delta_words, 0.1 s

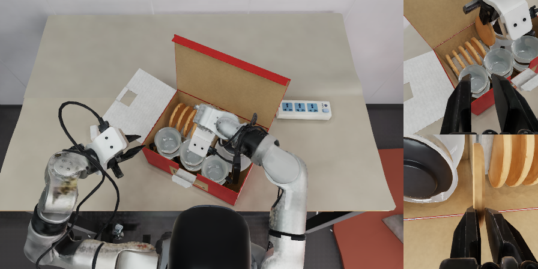R 35 703 378, 15 89 43, -89 -7 45, 7. L -145 600 268, 66 50 56, 50 25 -83, 19. Camera 876, -1 90 43, 100 1 0

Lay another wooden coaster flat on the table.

R right 7 up 28 near 13 tipnear 2 ccw 4 tipleft 9 close 7 L right 23 down 13 away 12 tipnear 4 ccw 3 tipright 2 open 1
